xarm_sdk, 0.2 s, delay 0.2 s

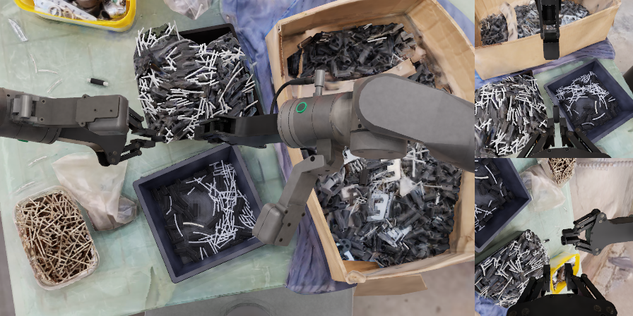R 318 73 228, 3 73 -68, 2 68 73, 19. L 319 158 181, -1 -76 -65, -100 1 0, 8. Camera 163 29 1059, 15 1 -99, 4 -100 0
right.set_servo_cartesian([318.5, 73.2, 228.3, 132.8, 0.4, 177.9])
right.set_gripper_position(222)
left.set_servo_cartesian([319.3, 157.7, 181.3, -180.0, -49.2, -90.6])
left.set_gripper_position(88)

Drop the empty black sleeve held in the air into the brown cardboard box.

right.set_servo_cartesian([318.0, 99.5, 219.5, 131.2, 0.3, 178.9])
right.set_gripper_position(231)
left.set_servo_cartesian([319.8, 157.6, 180.9, -180.0, -49.4, -90.6])
left.set_gripper_position(0)
